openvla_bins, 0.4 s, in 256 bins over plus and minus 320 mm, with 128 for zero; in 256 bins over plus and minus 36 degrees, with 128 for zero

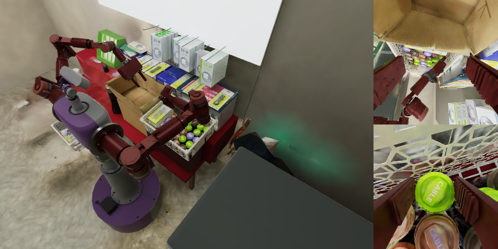R -3 -79 1436, 50 26 83, 54 65 -53, 43. L -318 -296 1366, 57 73 39, 47 -67 58, 72. Camera 1137, 0 -65 -76

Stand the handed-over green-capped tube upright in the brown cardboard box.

119 93 72 128 127 128 89 128 128 128 128 128 128 194
